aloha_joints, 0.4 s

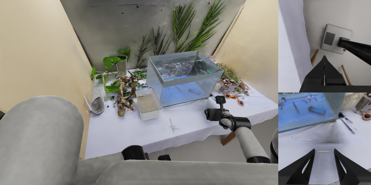R joints 13 30 12 -100 20 35 -12, 534 -377 28, 74 0 -67, 0 -100 0, 55. L joints -4 49 -76 -139 3 77 1, 194 27 48, 6 -20 -98, -97 -26 -1, 0. Torso joints 672. Base. Camera 68 62 663, 70 1 -72, 2 -100 1
[-0.074, 0.861, -1.319, -2.420, 0.044, 1.350, 0.015, 0.00, 0.226, 0.517, 0.211, -1.738, 0.348, 0.603, -0.208, 0.62, 0.672, 0.000, 0.000, 0.000]

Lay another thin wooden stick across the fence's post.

[-0.074, 0.861, -1.319, -2.420, 0.044, 1.350, 0.015, 0.00, 0.226, 0.516, 0.206, -1.704, 0.346, 0.578, -0.213, 0.63, 0.672, 0.000, 0.000, 0.000]
